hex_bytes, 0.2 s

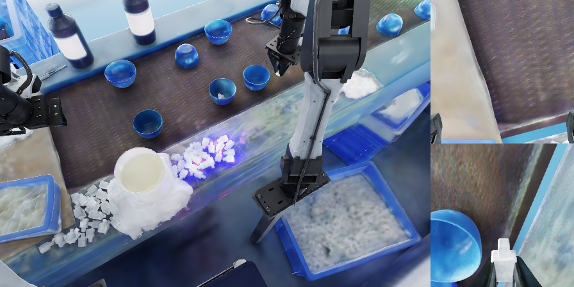R 201 640 615, 0 100 -2, 72 -2 -69, 16. L -429 574 370, -6 97 24, 97 0 22, 97. Camera 712, 0 87 49, 100 0 0

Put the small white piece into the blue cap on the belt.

76561681F82181B7CBFFF80080080080080080000D
